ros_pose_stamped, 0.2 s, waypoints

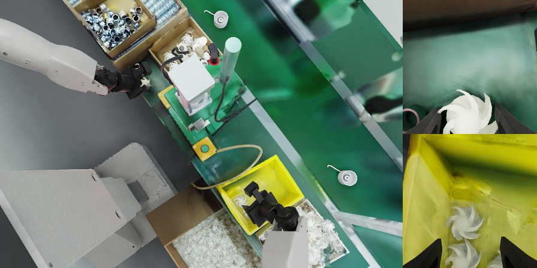R 458 -283 73, -24 36 -90, 97 8 -23, 54. L 396 305 14, 50 -7 -86, -10 -99 3, 50. Camera 397 -85 1117, 6 9 -99, 82 -58 -1
right_pose: {position: {x: 0.4583, y: -0.2831, z: 0.0729}, orientation: {x: -0.678, y: -0.701, z: -0.046, w: 0.217}}
right_gripper: {position: 0.0535}
left_pose: {position: {x: 0.3961, y: 0.3048, z: 0.0144}, orientation: {x: 0.965, y: -0.044, z: 0.259, w: 0.025}}
left_gripper: {position: 0.0500}

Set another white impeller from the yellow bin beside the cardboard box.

right_pose: {position: {x: 0.4549, y: -0.2799, z: 0.0642}, orientation: {x: -0.679, y: -0.700, z: -0.047, w: 0.216}}
right_gripper: {position: 0.0531}
left_pose: {position: {x: 0.4008, y: 0.3059, z: 0.0281}, orientation: {x: 0.965, y: -0.043, z: 0.259, w: 0.025}}
left_gripper: {position: 0.0079}
